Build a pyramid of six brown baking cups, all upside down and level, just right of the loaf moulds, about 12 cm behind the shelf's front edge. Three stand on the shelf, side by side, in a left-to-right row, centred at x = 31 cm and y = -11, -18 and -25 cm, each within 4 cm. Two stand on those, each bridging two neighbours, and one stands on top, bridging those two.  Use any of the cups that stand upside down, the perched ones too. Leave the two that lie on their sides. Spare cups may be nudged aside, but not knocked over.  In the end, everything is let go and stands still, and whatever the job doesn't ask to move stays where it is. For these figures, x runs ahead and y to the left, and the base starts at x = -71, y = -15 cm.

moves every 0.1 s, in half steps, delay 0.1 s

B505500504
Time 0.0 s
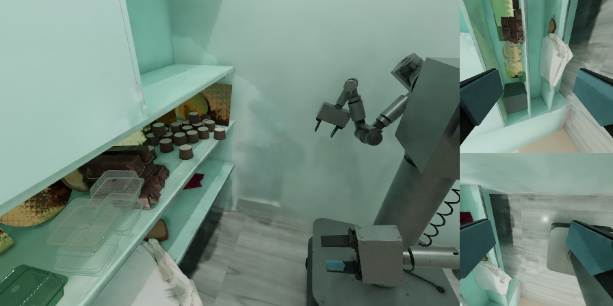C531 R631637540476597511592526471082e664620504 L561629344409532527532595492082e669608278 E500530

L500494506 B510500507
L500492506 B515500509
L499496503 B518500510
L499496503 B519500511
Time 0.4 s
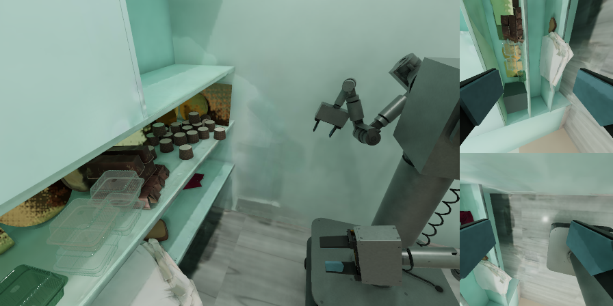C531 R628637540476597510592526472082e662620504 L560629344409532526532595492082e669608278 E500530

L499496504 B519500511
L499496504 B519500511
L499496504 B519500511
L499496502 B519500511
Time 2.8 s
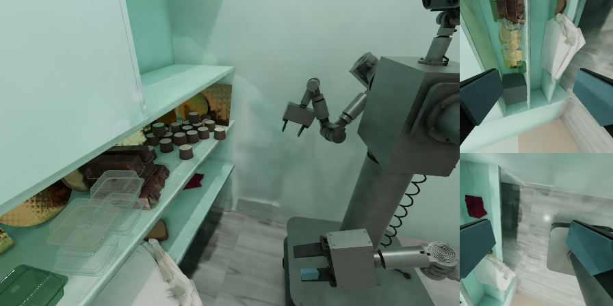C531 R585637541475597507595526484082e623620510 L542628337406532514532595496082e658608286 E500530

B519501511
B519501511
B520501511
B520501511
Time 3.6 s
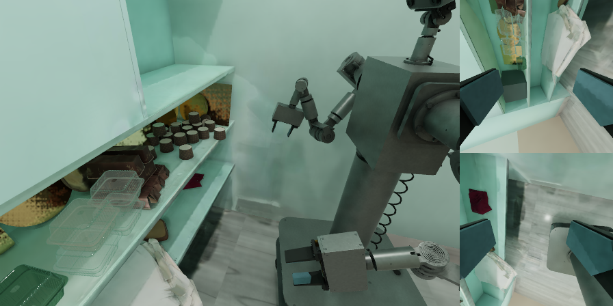C531 R570637539475597506596526488082e609620510 L536628334406532510532595498082e655608288 E500530

B519501511
B520501511
B520501511
B520501511
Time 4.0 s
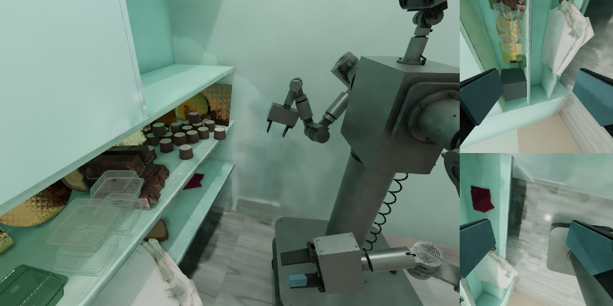C531 R563637538475597506596526490082e603620510 L534628333406532508532595498082e653608289 E500530

B519501511
B519500511
B519500512
B519500511
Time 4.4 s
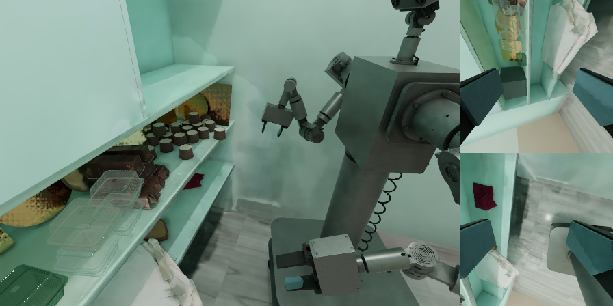C531 R556637537475597505596526492082e596620510 L531628331406532506532595499082e651608290 E500530

B520501511
B520501511
B520501511
B519501511
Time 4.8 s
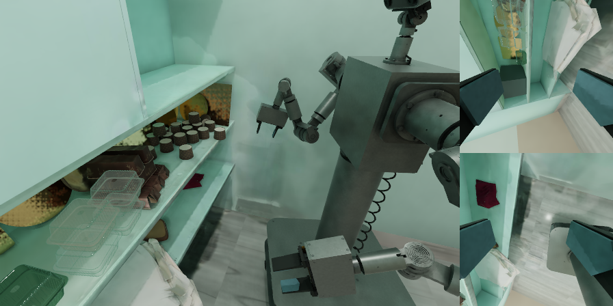C531 R548637536475597505596526494082e590620509 L528628330405532504532595500082e649608291 E500530

B519500511
B519500512
B519500511
B520501511
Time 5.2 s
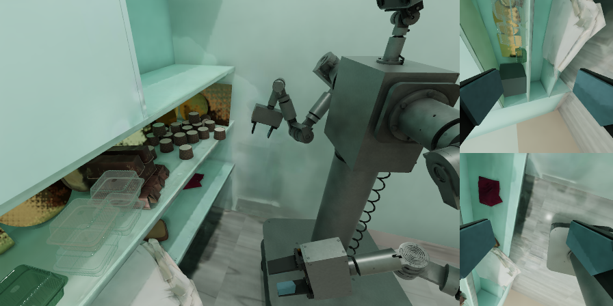C531 R541637535475597504597526496082e583620509 L526628328405532502532595501082e647608292 E500530

B520501511
B520501511
B519501511
B519500511
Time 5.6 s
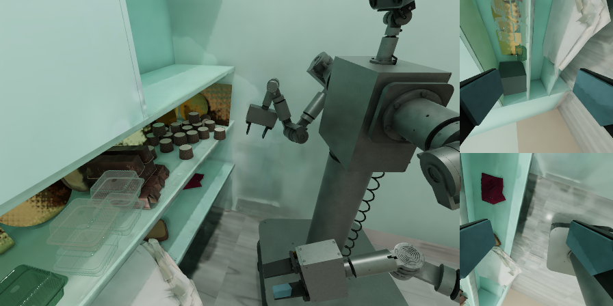C531 R534637533474597503597526498082e576620508 L523628326405532500532595501082e645608293 E500530

B519500511
B519500511
B520501511
B520501511
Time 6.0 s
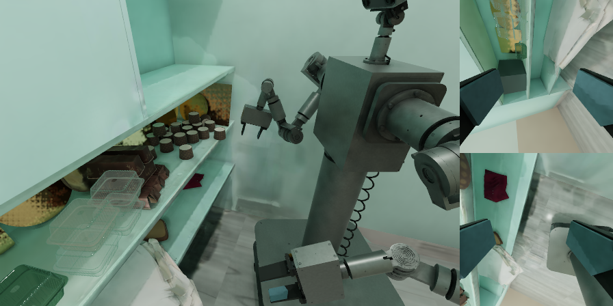C531 R527637532474597503597526501082e570620508 L520628324405532498532595502082e643608294 E500530

B520501512
B515500508
B509500505
hold
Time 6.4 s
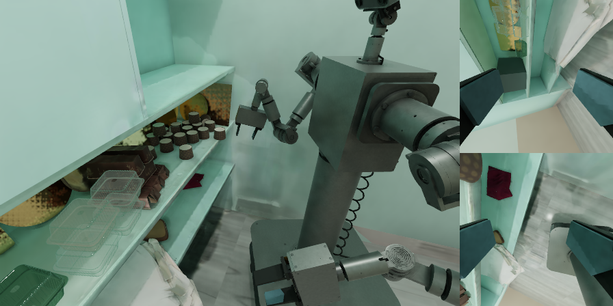C531 R520637530474597502597526502082e564620507 L518628323405532496532595503082e642608294 E500530

hold
hold
hold
E334552
E334552
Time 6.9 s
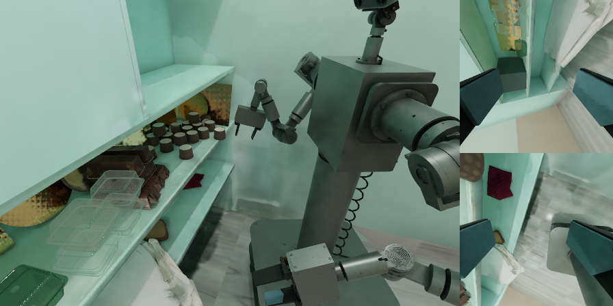C531 R520637530474597502597526503082e563620507 L518628322405532496532595503082e641608294 E496531

E375522
E445501
E488500
hold
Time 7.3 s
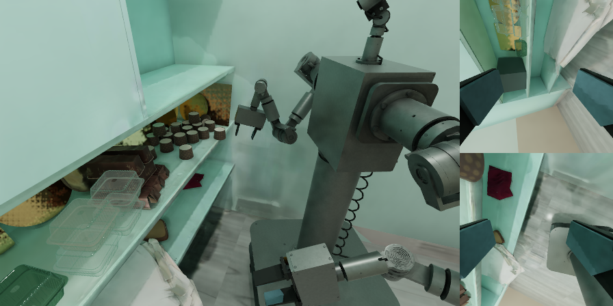C531 R520637530474597502597526503082e563620507 L518628322405532496532595503082e641608294 E467540

hold
R486496511515484505500
R471492525531470511500
R466492533539464513500
R463492532542460514500
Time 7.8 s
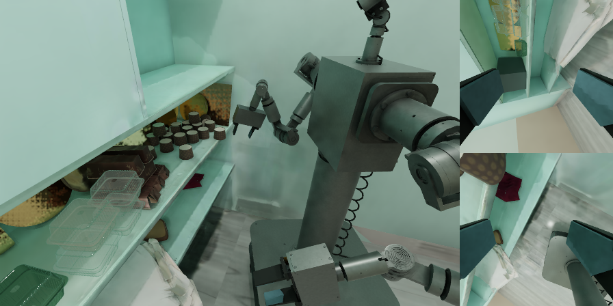C531 R516636532469595509594529516082e565621509 L518628322405532496532595503082e641608294 E467540

R462490533542460514500
R463490532542460514500e544518571
R463490532543460513500e549516578
R463492535543458513500
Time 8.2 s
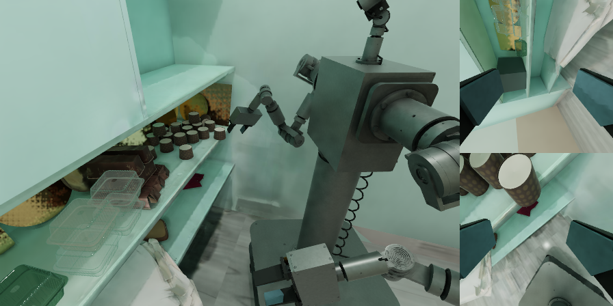C531 R506633539451583528578527556082e575626522 L518628322405532496532595503082e641608294 E467540

R463492535542458514500
R465490534543460513500
R465492534543460513500
R465492534543460513500
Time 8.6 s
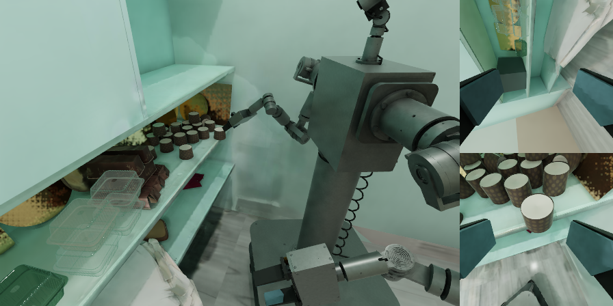C531 R497630545432566533553512584082e586627538 L518628322405532496532595503082e641608294 E467540

R471494532528476506500e532488551
R473496529510492501500e497494518
R482496513
R496498505
